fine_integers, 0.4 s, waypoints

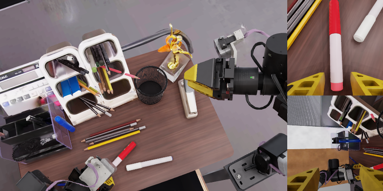R 239 -82 252, 55 79 -27, -2 -31 -95, 49. L 163 191 25, 22 -62 -75, -93 -36 2, 31. Camera 72 113 793, 31 -15 -94, -43 -90 0
23870,-8228,25210,-18285,4177,-5255,4922,16280,19122,2466,21540,-14725,7874,3103

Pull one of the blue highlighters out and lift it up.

23874,-8227,25213,-18287,4181,-5253,5018,16773,19181,7023,22515,-13447,7752,3578
